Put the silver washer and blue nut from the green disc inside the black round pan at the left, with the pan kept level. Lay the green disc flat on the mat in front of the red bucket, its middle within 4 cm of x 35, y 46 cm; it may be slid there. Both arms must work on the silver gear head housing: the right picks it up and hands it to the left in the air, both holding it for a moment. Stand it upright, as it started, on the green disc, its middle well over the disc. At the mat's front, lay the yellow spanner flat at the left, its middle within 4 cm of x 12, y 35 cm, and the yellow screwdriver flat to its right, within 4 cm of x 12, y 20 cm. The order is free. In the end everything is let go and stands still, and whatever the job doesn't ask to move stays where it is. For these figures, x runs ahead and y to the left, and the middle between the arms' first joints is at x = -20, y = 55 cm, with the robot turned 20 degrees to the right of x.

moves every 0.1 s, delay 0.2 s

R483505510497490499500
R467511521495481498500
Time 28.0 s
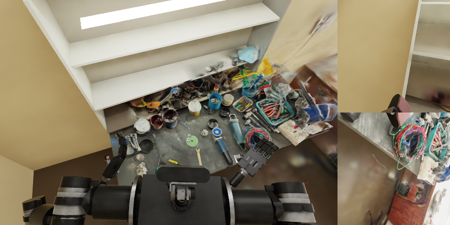C557 R629811364500535594600500500117e634806256 L388811371500560580497580440122e328777263

R464512523494479498493
R464512523494478498493
R464511523494478499500
R465511523494479498500
R464511524495479498494e516497514
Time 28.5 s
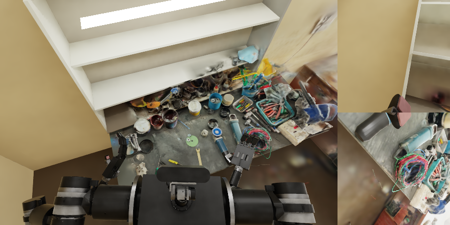C557 R609818376464546581592500540110e643805261 L388811371500560580497580440122e328777263

R464511523494479498494e516497517
R466511523494479498500
R465510525495479499500
R464511525494479498494
R463512525494479498494
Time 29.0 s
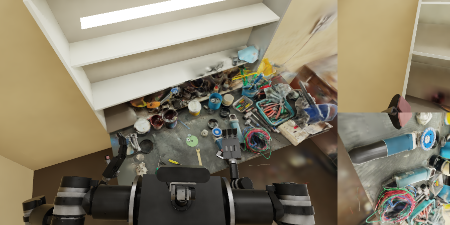C557 R591824388439555558570504571104e652802273 L388811371500560580497580440122e328777263

R461514527495479499500
R458516528495479498500
R459517527495481498495
R458518526495481499495
R459518526496483498500
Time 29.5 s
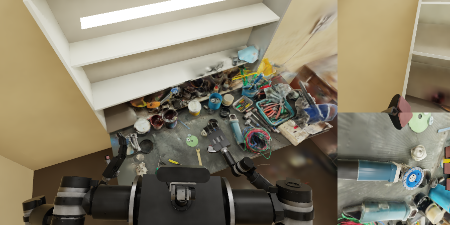C557 R568833402424561523537512592092e658796299 L388811371500560580497580440122e328777263

R460519525496485498500
R458520524496485499500e475483548
R459521523497485498500e469481546
R477510513498493499500
R496501505
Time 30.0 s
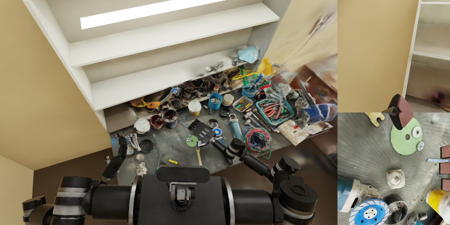C557 R545845415423564493507519598092e653787325 L388811371500560580497580440122e328777263

hold
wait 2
R507511508500492500500
R513522517500485500500
R517527519500486498500
R514525517501488499500
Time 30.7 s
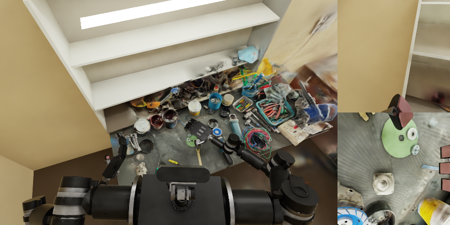C557 R547851420425564481492519598092e646785331 L388811371500560580497580440122e328777263

R507521509499494500500
R501517503
R499509500e485509492
R500502500e492507493
hold
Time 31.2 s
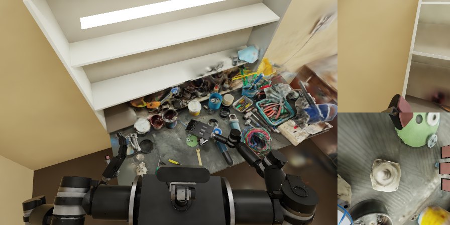C557 R550860423427564475484520597092e638787332 L388811371500560580497580440122e328777263

hold
hold
R500501500
R500502500
R500502500
Re491506494
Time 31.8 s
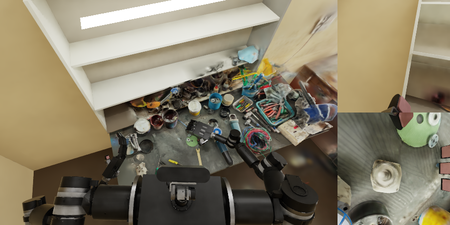C557 R550860423427564475484520597092e636789331 L388811371500560580497580440122e328777263

R499502500e490507493
R499502500
R500502500
R500503500
R499503500
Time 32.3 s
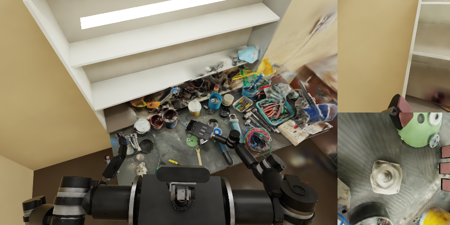C557 R550861423427564475484519597092e633790329 L388811371500560580497580440122e328777263

R500500500
R500500500
hold
hold
hold
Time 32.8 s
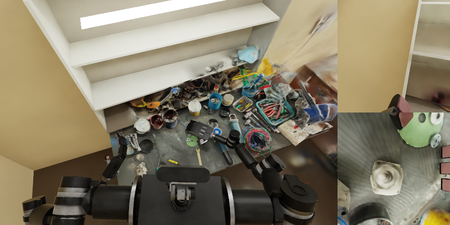C557 R550862423427564475485520597092e633790329 L388811371500560580497580440122e328777263

R500501498
R501502496
R502502495
R502501495
R502501495
R503501495e501505492
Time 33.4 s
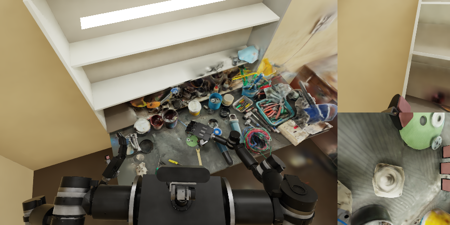C557 R550862421427564475484520597092e634791327 L388811371500560580497580440122e328777263

R503501495e501505492
R502500495
R502499494
R503499494
R501496500
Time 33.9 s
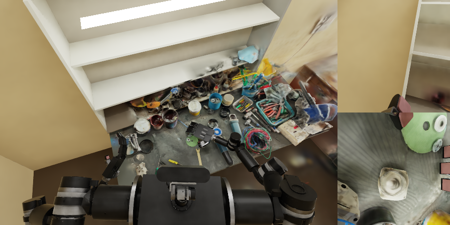C557 R552862418427564475484520597092e636792325 L388811371500560580497580440122e328777263

R498494505
R498487506
R498481506
R499489504e501499500
R500498501e497502498
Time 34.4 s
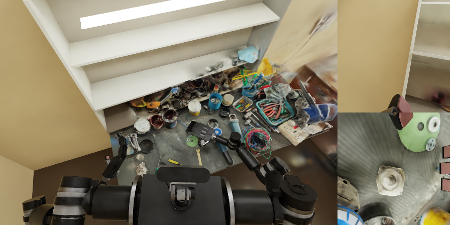C557 R551856420427564475484520597092e638792325 L388811371500560580497580440122e328777263

hold
hold
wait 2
R495500497498510502500
R489500493496520505500
R486502488497522505500
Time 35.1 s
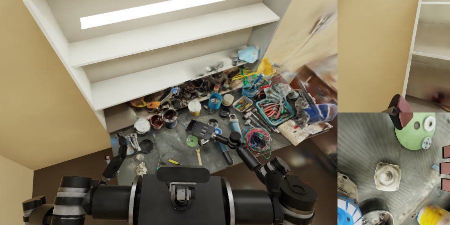C557 R550855420423561483495522598092e639792325 L388811371500560580497580440122e328777263

R486502489496523505500
R486502489496521504500
R486502490496521504500
R484504489495522506500e461525468
R484506489495522506500e451527460
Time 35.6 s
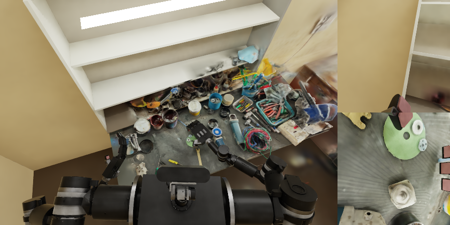C557 R543856416417553515535530589092e636795321 L388811371500560580497580440122e328777263

R491511491497513504500
R495513495
R502508492
R505503485e499510474
R506502483e500511470
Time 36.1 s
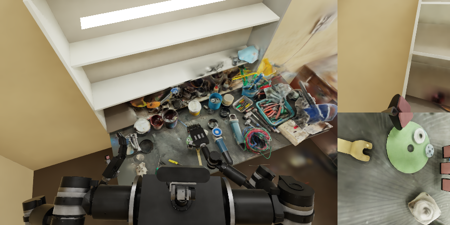C557 R540860412418551527547533582092e624802309 L388811371500560580497580440122e328777263

R506503482
R506501483
R506501484
R506502483e504505480
R506501483e504505479
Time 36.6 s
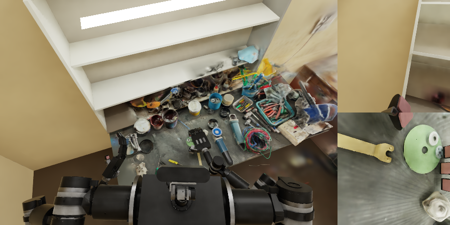C557 R543861404418550527547534581093e626805300 L388811371500560580497580440122e328777263

R506501483
R506501484
R506501483
R506501483
R503497491
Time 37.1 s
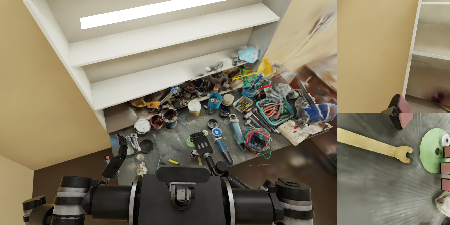C557 R546861394418550527547534581092e630807292 L388811371500560580497580440122e328777263

R501493499
R499484504
R498476506
R498485504
R499496501
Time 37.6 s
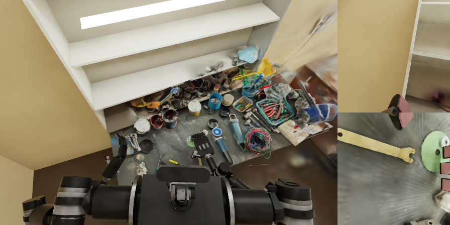C557 R546854393418551527547534581092e632807291 L388811371500560580497580440122e328777263

hold
hold
R503501505494507497490
R505502510489515494490
R502499512488516495494
R501499512488515495493
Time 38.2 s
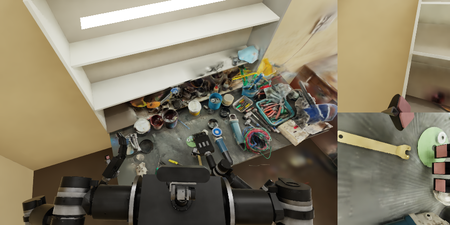C557 R548854396426559532561539569078e624805297 L388811371500560580497580440122e328777263

R502499512488516494494
R502499511488516494493
R502499512488516494495
R501499512488516494493
R501501512488516494494
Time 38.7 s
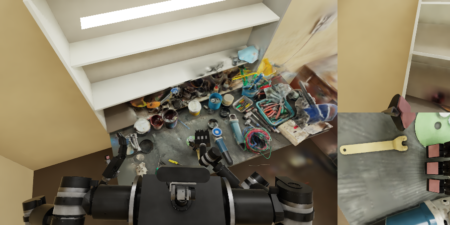C557 R551855402443574536581543540061e604800308 L388811371500560580497580440122e328777263

R501501514488515493493
R500506508493509496500
R498511504498503499500
R499511501
R497507500
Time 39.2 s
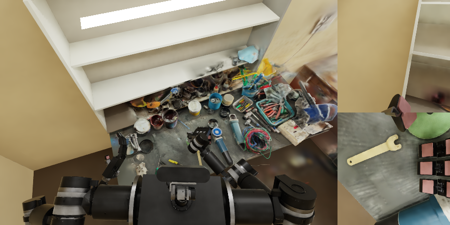C557 R552859407457583534590541514054e587788322 L388811371500560580497580440122e328777263

R492504501e495493508
R488501502e492489510
R486499504
R483499504
R482499504
